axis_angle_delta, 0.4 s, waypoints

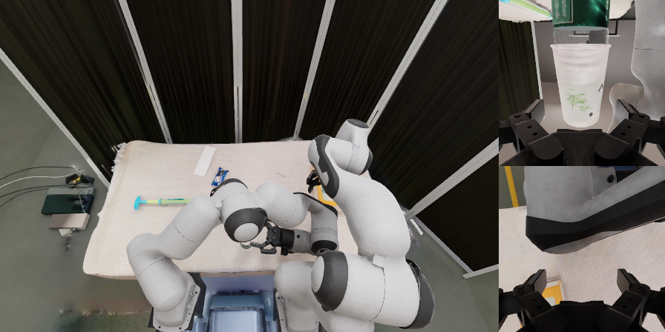R 329 -308 295, -24 13 -96, 15 98 10, 85. L 195 -52 193, 10 99 11, -99 10 0, 85. Camera -174 -37 1191, 57 2 -82, 6 -100 2

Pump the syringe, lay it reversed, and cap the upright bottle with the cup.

right position: 0.0 0.0 -0.2; rotation: -0.45 -0.77 0.46 2.0
left position: -0.2 -2.4 1.1; rotation: 0.63 0.03 0.77 0.7
